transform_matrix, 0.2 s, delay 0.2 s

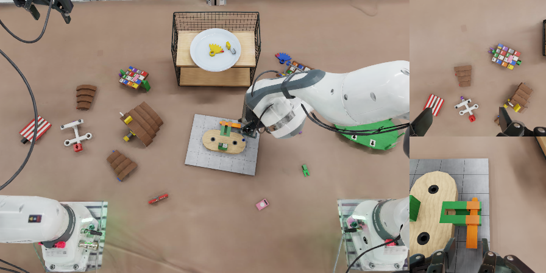R 352 -86 37, 10 50 -86, 98 -18 0, 37. L 548 477 403, -8 5 -100, -13 -99 -4, 83. Camera -41 28 1065, 32 2 -95, -1 -100 -3
right matrix: 0.155 0.983 0.096 0.352 0.849 -0.183 0.497 -0.086 0.506 0.005 -0.863 0.037; gripper: 0.037
left matrix: 0.988 -0.133 -0.075 0.548 -0.129 -0.990 0.053 0.477 -0.082 -0.043 -0.996 0.403; gripper: 0.083

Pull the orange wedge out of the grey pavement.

right matrix: 0.154 0.983 0.099 0.354 0.847 -0.183 0.499 -0.082 0.508 0.007 -0.861 0.034; gripper: 0.038
